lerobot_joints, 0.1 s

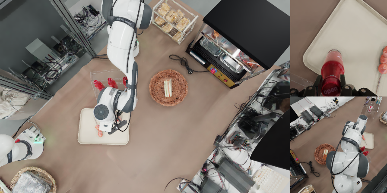R joints -11 18 -47 -118 16 130 -54, 322 -483 179, 0 0 -100, -24 -97 0, 28. Camera 525 -410 1214, -14 16 -98, 75 67 0
{"j1.pos": -10.7, "j2.pos": 18.1, "j3.pos": -47.3, "j4.pos": -117.9, "j5.pos": 16.0, "j6.pos": 129.6, "j7.pos": -53.8, "grip.pos": 34}

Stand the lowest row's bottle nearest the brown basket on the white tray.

{"j1.pos": -10.8, "j2.pos": 18.3, "j3.pos": -47.2, "j4.pos": -117.6, "j5.pos": 16.1, "j6.pos": 129.7, "j7.pos": -53.9, "grip.pos": 0}
